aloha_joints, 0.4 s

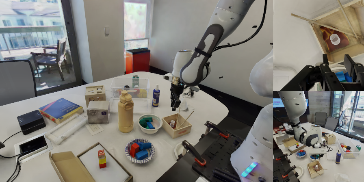R joints -42 27 17 -143 -36 168 -41, 434 -136 144, 3 -1 -100, -75 66 -3, 35. Camera 30 523 648, 66 -58 -47, -65 -76 2
[-0.726, 0.463, 0.298, -2.490, -0.621, 2.931, -0.722, 0.40]

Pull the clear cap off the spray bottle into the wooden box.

[-0.838, 0.361, 0.423, -2.555, -0.512, 2.850, -0.837, 0.40]
